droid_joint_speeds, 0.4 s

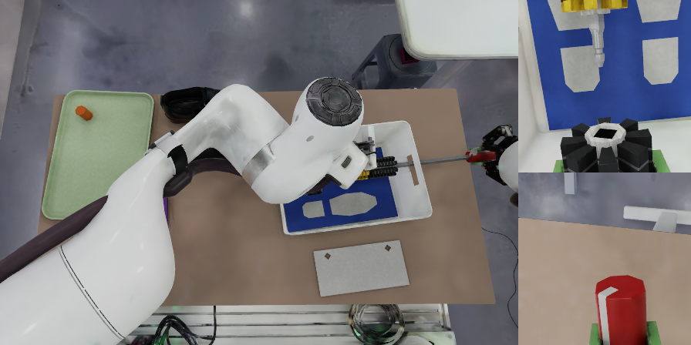R joints -54 -5 37 -139 23 148 51, 517 -547 103, 26 7 -96, -96 -10 -27, 29. L joints -35 26 -14 -84 7 111 33, 469 -100 166, -1 -2 -100, -99 -13 1, 50. Camera 305 3 847, 23 -1 -97, -2 -100 0

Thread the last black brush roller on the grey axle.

[0.00, 0.00, 0.00, 0.00, 0.00, 0.00, 0.00, 1.00, -0.01, 0.10, 0.00, -0.05, 0.03, 0.13, 0.03, 0.88]
